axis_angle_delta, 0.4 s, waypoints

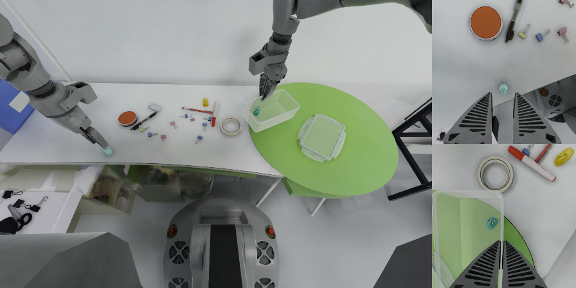R 615 -175 89, 0 0 -100, 90 44 0, 5. L 391 453 77, 0 0 -100, -42 -91 0, 46. Base. Head 0 57. Camera 45 25 608, 54 0 -84, 0 -100 0

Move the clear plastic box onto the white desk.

right position: -10.1 10.0 1.6; rotation: 0.03 0.00 -1.00 19.5; gripper: 0.0
left position: 0.0 0.0 0.0; rotation: 0.37 -0.81 -0.45 0.1; gripper: 4.5
